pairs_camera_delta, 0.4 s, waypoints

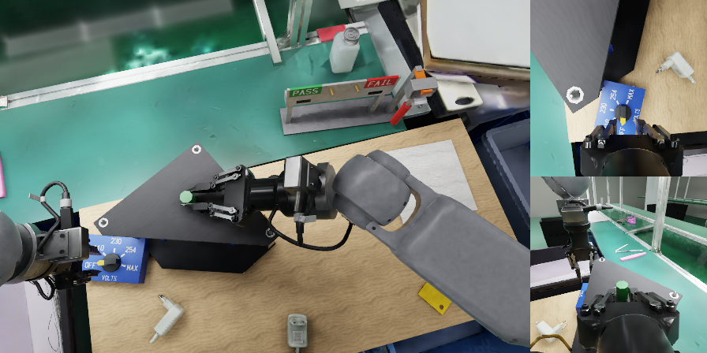R -129 37 564, -91 7 42, 5 -96 28, 20. L -319 165 647, 1 30 95, 17 94 -30, 30. Camera 768, 0 -29 -96

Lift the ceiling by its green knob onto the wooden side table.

R: position x=+0 y=-8 z=-24 grip=-20 | L: position x=+0 y=+0 z=+0 grip=+1
